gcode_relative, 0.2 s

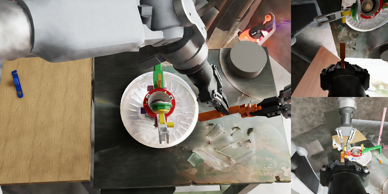R 414 -150 264, -7 84 -53, 98 -5 -21, 12. L 425 -94 230, -19 -54 -82, 98 -5 -19, 12. Camera 92 60 959, 43 4 -90, 8 -100 0

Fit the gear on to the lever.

T1 G91 G1 X0.0 Y0.0 Z0.0 A0.0 B0.0 C0.0 S0.0
T2 G91 G1 X0.3 Y0.6 Z1.6 A0.7 B-0.8 C-0.6 S0.0
